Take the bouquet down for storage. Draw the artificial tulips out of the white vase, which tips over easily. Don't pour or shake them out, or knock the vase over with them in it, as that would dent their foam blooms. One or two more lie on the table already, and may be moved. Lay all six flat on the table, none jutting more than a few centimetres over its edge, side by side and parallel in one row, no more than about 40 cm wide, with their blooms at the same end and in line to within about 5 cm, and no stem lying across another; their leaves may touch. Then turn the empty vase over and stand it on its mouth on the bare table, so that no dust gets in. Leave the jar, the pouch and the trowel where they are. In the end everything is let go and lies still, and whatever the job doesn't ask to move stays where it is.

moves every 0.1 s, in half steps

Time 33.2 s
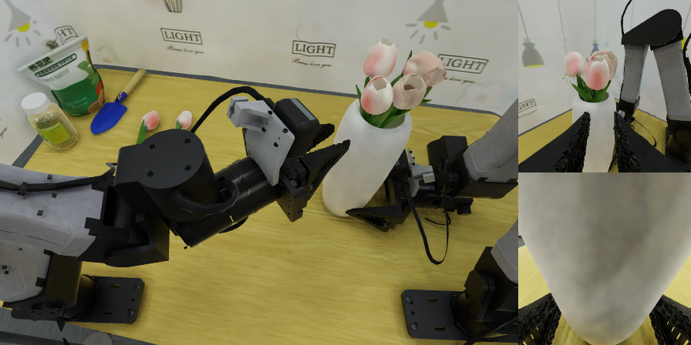C556 R536626320401506509509501600087 L521570306586496551551500414028

R499492497
R499492497
R498492499
R498492499
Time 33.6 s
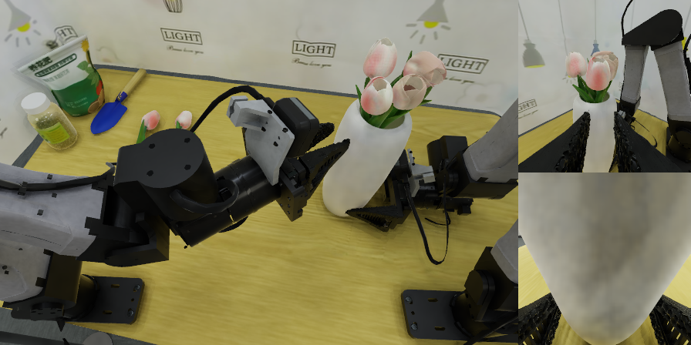C556 R536626320401506509509501600087 L521570307586496551552500414028

R498492499
R498492499
R499492497
R499492497 L516504512503498502500
R499492497 L531504522506494501500
R499492497 L544504532508494502500
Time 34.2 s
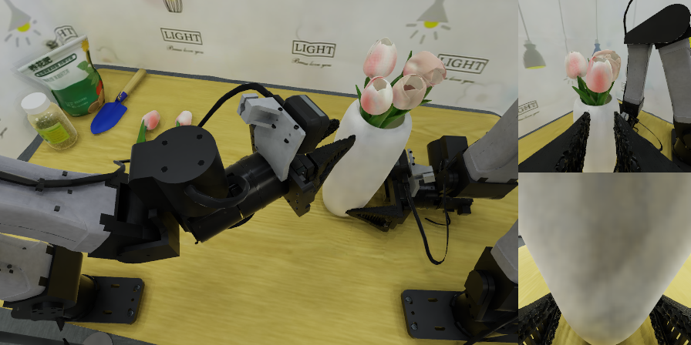C556 R536626320401506509509501600087 L524571309585497553553503415028

R498492499 L547502531507494500500
R498492499 L543494529505494499500
R500492500 L542490527504496498500
R499492497 L535490523
